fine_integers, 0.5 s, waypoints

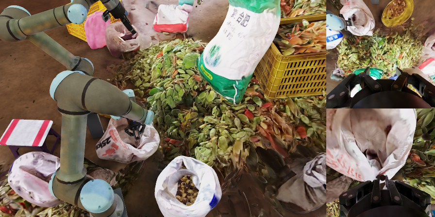R 250 29 242, 1 -37 -93, 100 -3 2, 19. L 378 412 749, 49 1 -87, 0 100 1, 88. Camera 135 -687 1368, 24 60 -76, 93 -36 1
25011,2946,24214,20409,19723,-3687,1873,37833,41233,74913,33,26244,87,8758

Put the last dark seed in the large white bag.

31727,-13413,35169,25796,12728,-3106,857,37833,41232,74914,34,26244,86,8760
